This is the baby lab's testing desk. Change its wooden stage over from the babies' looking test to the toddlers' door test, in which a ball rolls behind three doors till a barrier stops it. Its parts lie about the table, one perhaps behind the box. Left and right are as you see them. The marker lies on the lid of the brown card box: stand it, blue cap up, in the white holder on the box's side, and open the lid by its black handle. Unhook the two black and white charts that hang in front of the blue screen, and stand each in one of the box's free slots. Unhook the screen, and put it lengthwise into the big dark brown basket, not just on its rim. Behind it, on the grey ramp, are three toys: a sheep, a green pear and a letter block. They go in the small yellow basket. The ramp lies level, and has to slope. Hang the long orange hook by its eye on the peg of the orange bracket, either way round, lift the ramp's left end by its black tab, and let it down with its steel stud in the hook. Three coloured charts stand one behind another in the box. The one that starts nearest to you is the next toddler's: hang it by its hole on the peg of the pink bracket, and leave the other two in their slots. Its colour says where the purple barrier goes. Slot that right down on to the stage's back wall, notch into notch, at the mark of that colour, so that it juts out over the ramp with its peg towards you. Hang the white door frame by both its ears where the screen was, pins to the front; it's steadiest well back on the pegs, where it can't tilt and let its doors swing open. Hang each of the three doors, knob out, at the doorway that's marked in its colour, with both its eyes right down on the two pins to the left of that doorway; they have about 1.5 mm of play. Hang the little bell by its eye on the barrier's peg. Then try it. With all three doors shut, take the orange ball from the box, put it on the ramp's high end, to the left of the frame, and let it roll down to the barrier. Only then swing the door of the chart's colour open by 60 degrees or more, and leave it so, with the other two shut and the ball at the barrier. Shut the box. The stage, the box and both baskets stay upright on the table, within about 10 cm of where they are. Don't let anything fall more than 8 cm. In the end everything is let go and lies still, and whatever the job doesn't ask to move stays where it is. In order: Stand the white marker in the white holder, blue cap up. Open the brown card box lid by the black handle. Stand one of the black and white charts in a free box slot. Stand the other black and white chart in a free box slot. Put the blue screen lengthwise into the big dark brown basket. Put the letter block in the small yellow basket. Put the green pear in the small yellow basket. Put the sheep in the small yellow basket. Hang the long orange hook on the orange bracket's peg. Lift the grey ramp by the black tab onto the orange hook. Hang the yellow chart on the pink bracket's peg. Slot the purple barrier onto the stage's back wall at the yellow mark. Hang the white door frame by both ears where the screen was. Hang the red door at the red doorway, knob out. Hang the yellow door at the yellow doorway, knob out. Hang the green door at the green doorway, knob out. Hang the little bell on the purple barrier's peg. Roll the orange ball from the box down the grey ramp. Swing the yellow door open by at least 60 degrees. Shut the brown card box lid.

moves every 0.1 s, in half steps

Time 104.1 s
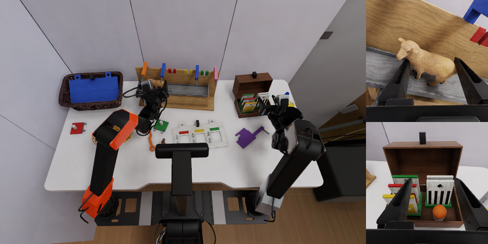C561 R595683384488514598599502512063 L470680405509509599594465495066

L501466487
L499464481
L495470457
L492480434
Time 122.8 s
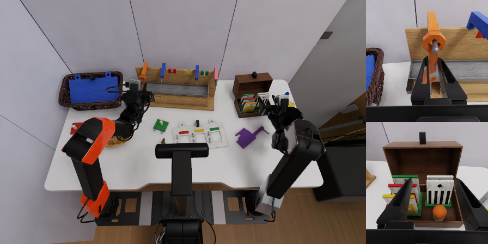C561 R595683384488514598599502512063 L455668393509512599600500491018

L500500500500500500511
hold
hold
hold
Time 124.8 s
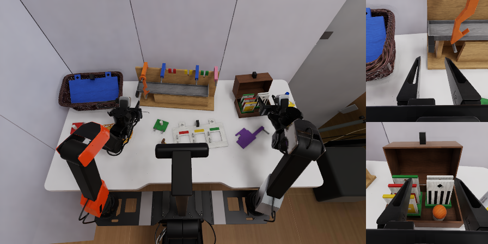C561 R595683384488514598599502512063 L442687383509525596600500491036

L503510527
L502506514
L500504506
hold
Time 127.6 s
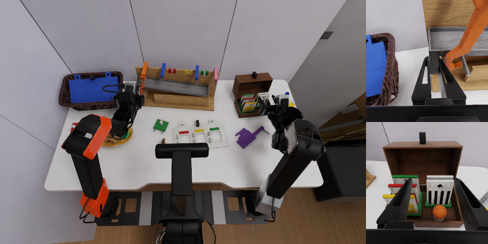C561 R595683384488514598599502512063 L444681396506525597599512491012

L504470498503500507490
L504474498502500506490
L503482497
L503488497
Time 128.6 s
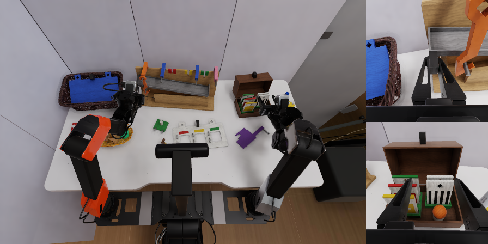C561 R595683384488514598599502512063 L444679396505525597599514491012

L497520499500500494490
L497518499500500494490
L498512501
L500506500
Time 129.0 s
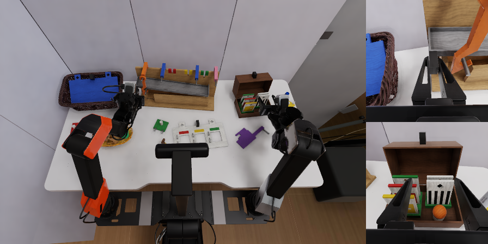C561 R595683384488514598599502512063 L444682396506525597599511491012

hold
hold
R493500490498502501517 L498500501500500500518
R488498481496502502517 L500500500500500500518
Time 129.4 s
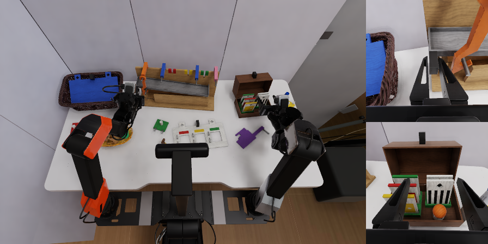C561 R595683383489515598599502511074 L444682396506525597599511491021

R473502457489500500509 L500502500500500500513
R465504437484500498500
R457510425482500494500 L500498489
R456512423482498493500 L500492480
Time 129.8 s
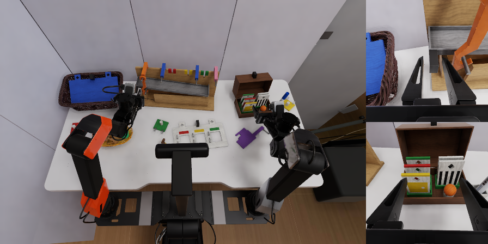C561 R588687372490527596599502510079 L443682395506526596599511491028

R461514438484498494500 L499484466
R469506457490500498500 L498478455
R478506490 L499480461
R487512514496498500500 L500482474
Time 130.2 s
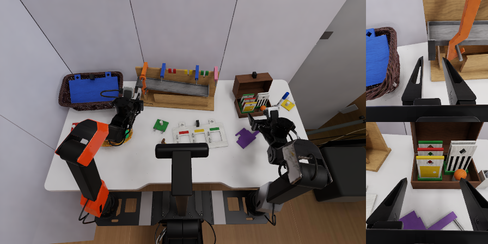C561 R583688365490533594599500511079 L443681389506526596599511490028

R494514526 L499488487
R496512528 L500492494
R498512516 L499496498
R499508507 L499496498
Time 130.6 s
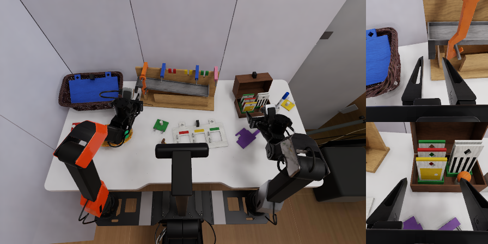C561 R582691369489535593599501511079 L443680388506526596599511490028

R500502504 L499496498
L499496498
L500496500
hold
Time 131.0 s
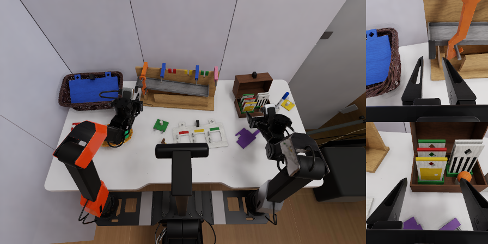C561 R582691370489535593599501511079 L443679387506525596599511491028

hold
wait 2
R497502508500500500490
R495506515500502500490
R494512531500500500495
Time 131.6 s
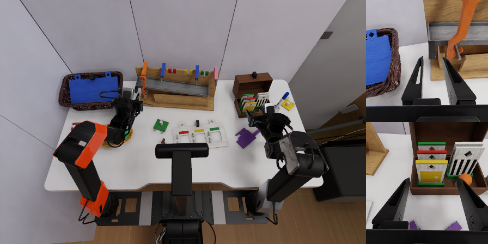C561 R582691372490535593599500511070 L443679387506525597599511491028

R491518541
R494522542
R494522537
R496518528
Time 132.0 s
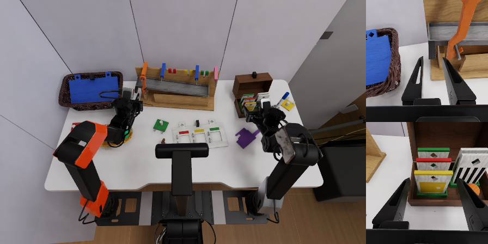C561 R581694379489535593599500511070 L443679387506525597599511491028

R498514520
R500508511
R500504504
R500502500499502498460
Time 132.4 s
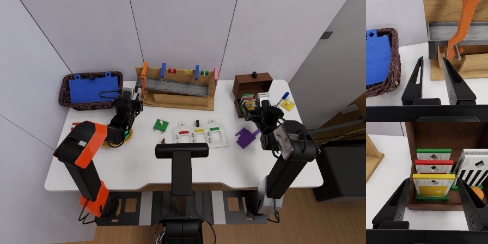C561 R581695381490535593599500511063 L443679387506525597599511491028

R500500500499502498460
R500500500500500500460
R500500500500500500460
R500502500500500500460
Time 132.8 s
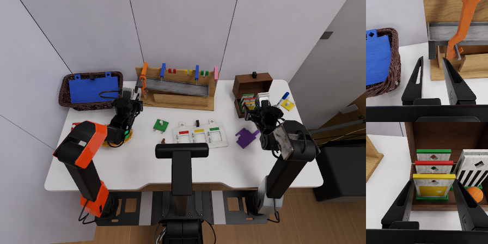C561 R580695381490535593599500510056 L443679387506525597599511491028

R500488500
R499476498502498499490
R502454499
R502436499
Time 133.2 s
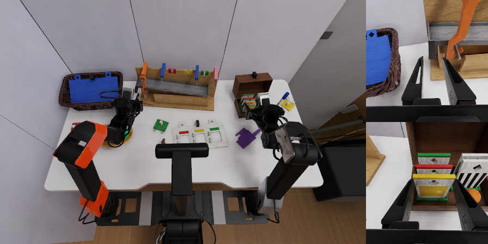C561 R580691381489536593599500511056 L443679387506525597599511491028

R500436500
R500444500506500500490
R502470499
R502488499
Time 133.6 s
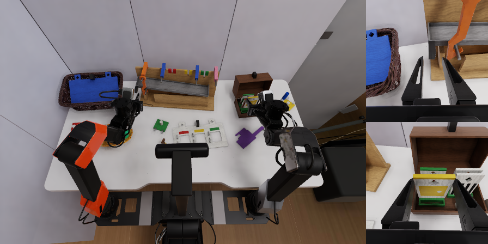C561 R580684381489534593599500512056 L443679387506525597599511491028

hold
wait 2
R494492496497504499490
R486486493496506500490
R463470483494510500490
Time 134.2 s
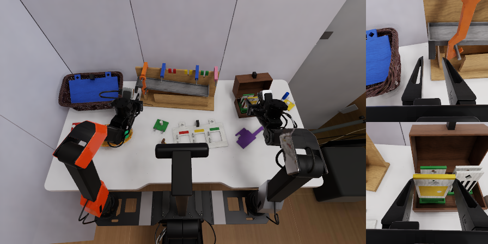C561 R579683380494538592600500507056 L443679387506525597599511491028

R450460475492514501490
R422446464494508502490
R407438459496508502490
R391430464499504503490
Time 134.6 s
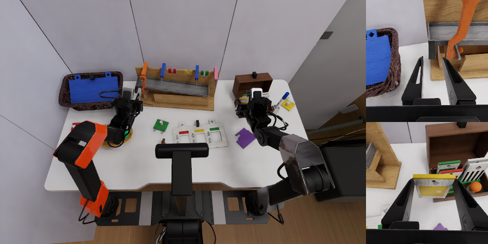C561 R565676373503544590600501497056 L443679387506525597599511491028

R386424472
R385436486506502500490
R387452496506506500490
R398472500508504499490
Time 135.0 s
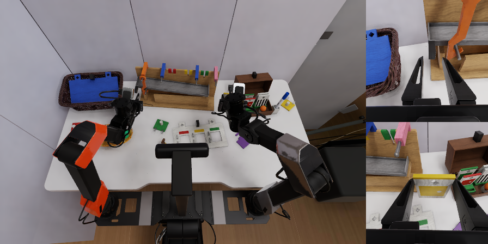C561 R545663370507540592600502492056 L443679387506525597599511491028

R413484500511504495490
R439490500508502494490
R456492503507500495490
R481496521
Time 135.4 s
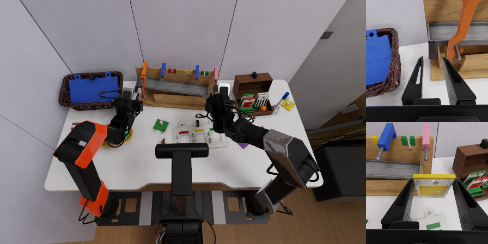C561 R535661370510535593599499489056 L443679387506525597599511491028

R492500538
R500502537
R502504530
R499502518
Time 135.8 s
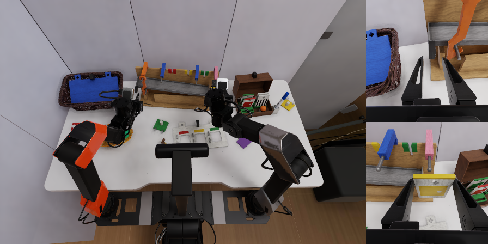C561 R534660376510534594599499490056 L443679387506525597599511491028

R499500509
hold
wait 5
R498502505499498503490
R497504512
